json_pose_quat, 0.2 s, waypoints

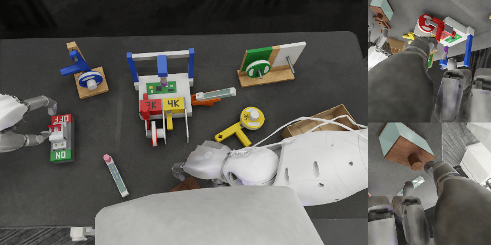R 292 15 100, -20 28 -94, -82 -58 0, 31, tips -41 -73 200, -37 -111 197, -16 -72 106, 1 -77 95, 21 -84 84. L 403 314 229, 18 -37 -91, 95 -15 26, 33, tips -46 74 198, -44 117 198, -17 71 106, 1 78 96, 18 81 87. Camera 158 26 840, 37 0 -93, -1 -100 0
{"right": {"position": [0.292, 0.015, 0.100], "rotation": [0.078, -0.875, 0.452, 0.156], "gripper": 0.031, "thumb": [-0.041, -0.073, 0.200], "index": [-0.037, -0.111, 0.197], "middle": [-0.016, -0.072, 0.106], "ring": [0.001, -0.077, 0.095], "little": [0.021, -0.084, 0.084]}, "left": {"position": [0.403, 0.314, 0.229], "rotation": [0.207, 0.758, 0.616, -0.048], "gripper": 0.033, "thumb": [-0.046, 0.074, 0.198], "index": [-0.044, 0.117, 0.198], "middle": [-0.017, 0.071, 0.106], "ring": [0.001, 0.078, 0.096], "little": [0.018, 0.081, 0.087]}}

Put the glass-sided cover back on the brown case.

{"right": {"position": [0.291, 0.017, 0.094], "rotation": [0.079, -0.875, 0.451, 0.156], "gripper": 0.034, "thumb": [-0.040, -0.074, 0.199]}, "left": {"rotation": [0.207, 0.759, 0.616, -0.048], "gripper": 0.035, "index": [-0.044, 0.116, 0.198]}}
